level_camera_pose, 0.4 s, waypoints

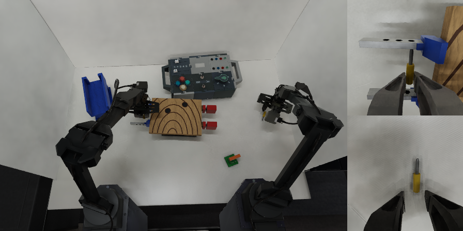R 457 989 446, 0 100 2, -91 0 41, 26. L -139 913 385, 0 100 1, 100 0 -4, 9. Camera 1017, -1 92 39, 100 1 0
R614747362500600502409500541026 L465728346500600501600500496009

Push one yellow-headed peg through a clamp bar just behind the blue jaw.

R613750360500600499409500541026 L465729346500600500600500496000
